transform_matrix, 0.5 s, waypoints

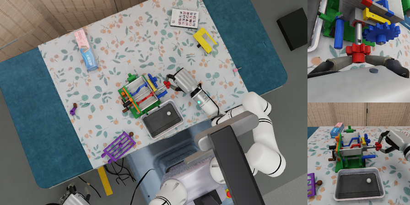R 434 -93 102, 30 66 -68, 86 11 49, 17, tips -11 76 129, -9 118 135, -17 87 82, -34 86 77, -53 91 74. L 179 479 152, 58 -18 -79, 74 52 43, 48, tips -5 61 135, -4 130 143, 7 85 85, 25 87 81, 44 93 78. Camera 255 77 1385, 10 -5 -99, -44 -90 0
right matrix: -0.404 0.865 0.299 0.434 0.738 0.115 0.665 -0.093 0.541 0.489 -0.684 0.102; gripper: 0.017; thumb: -0.011 0.076 0.129; index: -0.009 0.118 0.135; middle: -0.017 0.087 0.082; ring: -0.034 0.086 0.077; little: -0.053 0.091 0.074
left matrix: -0.336 0.740 0.583 0.179 0.835 0.520 -0.180 0.479 -0.436 0.426 -0.793 0.152; gripper: 0.048; thumb: -0.005 0.061 0.135; index: -0.004 0.130 0.143; middle: 0.007 0.085 0.085; ring: 0.025 0.087 0.081; little: 0.044 0.093 0.078

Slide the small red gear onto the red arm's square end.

right matrix: -0.405 0.864 0.300 0.432 0.735 0.113 0.668 -0.077 0.543 0.491 -0.681 0.103; gripper: 0.000
left matrix: -0.335 0.740 0.583 0.180 0.835 0.519 -0.180 0.479 -0.436 0.427 -0.792 0.153; gripper: 0.053
